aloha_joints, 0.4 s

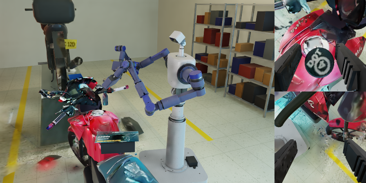R joints -36 62 73 -105 67 118 -13, 485 -257 1144, 23 39 -89, 85 -53 -1, 50. L joints 17 85 -52 -86 -42 98 -19, 610 192 1188, 55 -35 -76, -53 -85 0, 35. Base. Head 15 45. Camera 582 1928 1800, -12 -93 -34, -99 13 0
[0.298, 1.491, -0.903, -1.497, -0.738, 1.708, -0.339, 0.43, -0.633, 1.088, 1.272, -1.835, 1.173, 2.051, -0.219, 0.61, 0.000, 0.000, 0.000, 0.259, 0.778]

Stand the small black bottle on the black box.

[0.422, 1.313, -1.034, -1.660, -0.797, 1.758, -0.233, 0.33, -0.633, 1.088, 1.272, -1.835, 1.173, 2.051, -0.219, 0.61, 0.000, 0.000, 0.000, 0.257, 0.777]
